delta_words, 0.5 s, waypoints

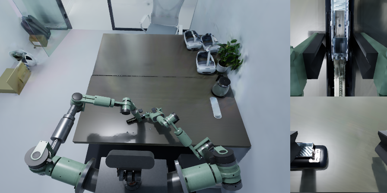R 64 1211 670, -23 69 68, 92 -7 38, 75. L -39 1230 616, 23 97 10, 40 0 -92, 32. Camera 1249, 1 83 56, 100 -1 0

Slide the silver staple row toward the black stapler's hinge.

R left 7 up 1 near 3 tipaway 0 L close 7
